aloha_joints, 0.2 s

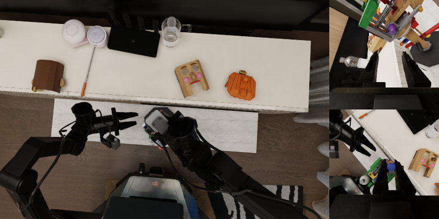R joints 53 97 -90 19 -17 -15, 387 -12 268, 48 56 -68, 76 -65 0, 13. L joints -17 110 -45 -54 -52 91, 379 78 116, 25 -93 -27, -62 6 -78, 45. Camera 384 -34 870, 5 1 -100, 8 -100 -1
[-0.299, 1.917, -0.784, -0.937, -0.901, 1.586, 0.46, 0.917, 1.691, -1.569, 0.328, -0.295, -0.257, 0.13]

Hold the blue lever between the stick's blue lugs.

[-0.299, 1.917, -0.784, -0.937, -0.901, 1.586, 0.47, 0.904, 1.697, -1.541, 0.301, -0.283, -0.266, 0.00]
